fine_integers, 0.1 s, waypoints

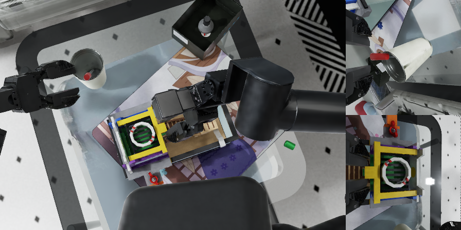R 312 -35 184, 0 50 -87, 100 0 0, 22. L 491 144 181, 17 -73 -66, 89 -16 42, 35. Camera 130 16 1174, 20 -7 -98, -33 -94 0
31232,-3517,18428,-19286,-19343,-5155,2159,49071,14433,18111,19046,13223,-3850,3455

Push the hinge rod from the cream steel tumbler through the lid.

31254,-3503,18431,-19287,-19419,-5263,0,49169,14543,18318,19090,13182,-3805,3458
